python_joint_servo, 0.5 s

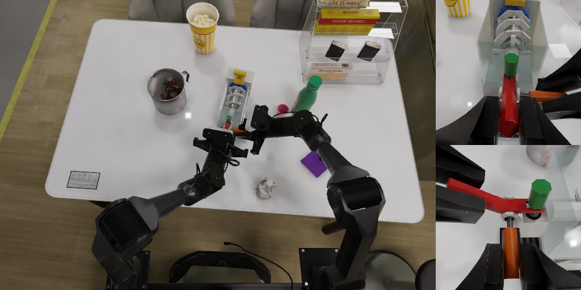R joints 14 119 -85 61 47 -98, 419 -24 113, 16 76 -64, 98 -19 1, 11. L joints -50 108 -61 -73 -30 48, 394 32 139, 87 -16 -47, -18 -98 0, 13. Camera 13 40 978, 38 1 -92, 6 -100 1
right.servo_j([0.245, 2.081, -1.492, 1.071, 0.828, -1.714])
right.gripper.move(0.011)
left.servo_j([-0.864, 1.892, -1.065, -1.272, -0.524, 0.836])
left.gripper.move(0.013)

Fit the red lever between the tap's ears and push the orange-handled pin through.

right.servo_j([0.269, 2.094, -1.523, 1.047, 0.821, -1.666])
right.gripper.move(0.000)
left.gripper.move(0.000)
